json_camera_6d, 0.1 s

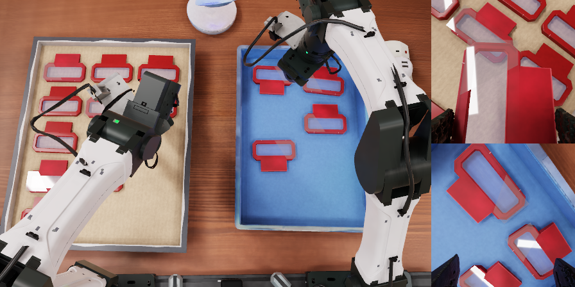R 180 -163 872, -4 16 99, 68 -71 14, 68. L -159 -42 801, -25 -19 95, 82 -56 11, 70. Camera 888, -1 -30 -95
{"right": {"position": [0.180, -0.163, 0.872], "rotation": [-0.728, -0.680, 0.087, 0.684, -0.715, 0.144], "gripper": 0.068}, "left": {"position": [-0.159, -0.042, 0.801], "rotation": [-0.509, -0.808, -0.297, 0.823, -0.558, 0.108], "gripper": 0.070}}

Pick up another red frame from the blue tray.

{"right": {"position": [0.196, -0.166, 0.882], "rotation": [-0.872, -0.469, 0.138, 0.488, -0.855, 0.176], "gripper": 0.067}, "left": {"position": [-0.191, -0.040, 0.813], "rotation": [-0.637, -0.655, -0.406, 0.625, -0.748, 0.225], "gripper": 0.055}}
